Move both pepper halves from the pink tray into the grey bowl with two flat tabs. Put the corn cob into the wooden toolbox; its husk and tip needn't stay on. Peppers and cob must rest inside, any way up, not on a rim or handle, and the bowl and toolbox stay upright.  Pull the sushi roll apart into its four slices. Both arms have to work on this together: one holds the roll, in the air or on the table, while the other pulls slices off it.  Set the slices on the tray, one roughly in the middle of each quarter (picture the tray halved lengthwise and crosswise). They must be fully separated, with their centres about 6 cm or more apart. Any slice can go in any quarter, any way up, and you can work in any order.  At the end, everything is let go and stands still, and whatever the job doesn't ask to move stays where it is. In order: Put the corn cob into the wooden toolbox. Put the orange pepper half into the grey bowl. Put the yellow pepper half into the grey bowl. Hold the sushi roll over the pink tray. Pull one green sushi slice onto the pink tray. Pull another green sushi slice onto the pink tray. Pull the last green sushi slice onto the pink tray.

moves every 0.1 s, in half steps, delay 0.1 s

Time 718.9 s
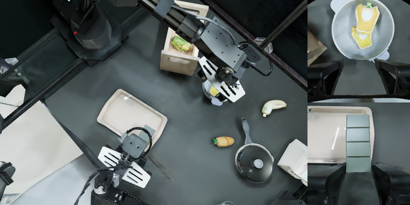C577 R485665249528584545416499554037 L539661295506600503439501579054

L365498439481468520500
L368502436478468520500
L369504432477468519500
L373510425476470516500
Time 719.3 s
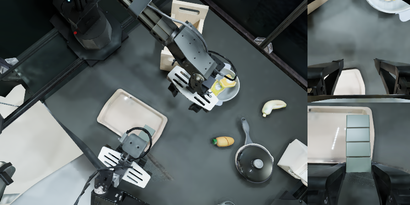C577 R485665249528584545416499554037 L519661285495600492425501566054

L377514417476472516500
L398522415483482512500
L418524418490490507500
L443520438496496504500
